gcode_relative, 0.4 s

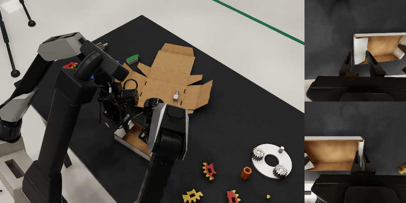R 304 -114 18, 14 -1 -99, 19 -98 4, 9. L 274 41 37, 16 -13 -98, 17 -97 15, 36. Camera -106 -516 964, 45 47 -76, 72 -69 0

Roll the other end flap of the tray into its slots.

T1 G91 G1 X0.0 Y0.0 Z0.0 A0.0 B0.0 C0.0 S0.0
T2 G91 G1 X-0.3 Y-0.4 Z-9.3 A0.1 B0.1 C0.0 S37.0
